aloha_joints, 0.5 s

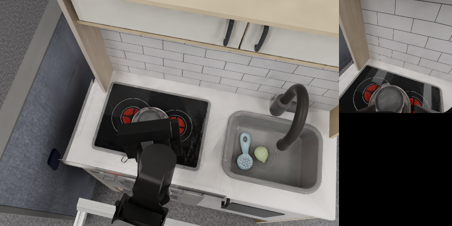R joints -7 76 24 28 -21 -14, 357 10 159, 89 26 -37, 31 -95 7, 67. Camera 156 -70 816, 35 8 -93, 21 -98 0
[-0.119, 1.322, 0.421, 0.489, -0.374, -0.239, 0.90]

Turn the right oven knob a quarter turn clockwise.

[-0.191, 1.090, 0.507, -0.136, -0.450, -0.779, 0.63]
